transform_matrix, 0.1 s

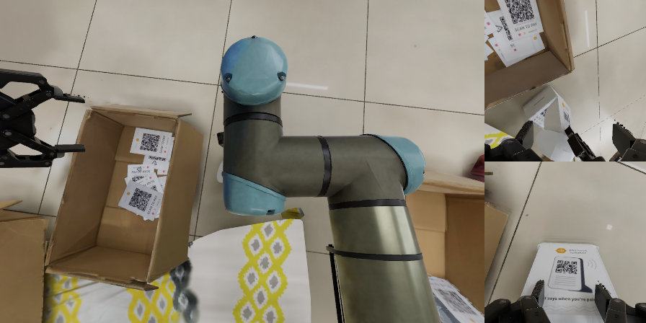R 670 -61 215, -1 0 -100, 23 -97 -1, 60. L 658 245 385, 22 -58 -78, 85 -28 45, 87. Camera 548 -55 711, 14 1 -99, 2 -100 -1
right matrix: 0.973 0.232 -0.006 0.670 0.232 -0.973 0.005 -0.061 -0.005 -0.006 -1.000 0.215; gripper: 0.060
left matrix: 0.480 0.850 0.218 0.658 0.761 -0.280 -0.585 0.245 -0.436 0.447 -0.781 0.385; gripper: 0.087

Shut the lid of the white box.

right matrix: 0.973 0.232 -0.003 0.661 0.232 -0.973 0.004 -0.063 -0.002 -0.005 -1.000 0.214
left matrix: 0.479 0.850 0.219 0.658 0.762 -0.279 -0.585 0.245 -0.436 0.447 -0.781 0.385
